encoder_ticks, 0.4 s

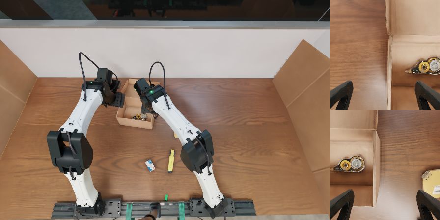R joints 36 131 127 -72 13 41, 428 3 156, 32 -5 -95, -14 -99 0, 74. L joints -6 120 106 -56 2 3, 482 211 150, 35 -5 -94, -14 -99 0, 74. Camera 27 -23 881, 48 -3 -87, -1 -100 2
2459,3542,3495,1224,2192,2516,74,1975,3410,3253,1408,2069,2086,74

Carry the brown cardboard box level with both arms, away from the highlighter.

done
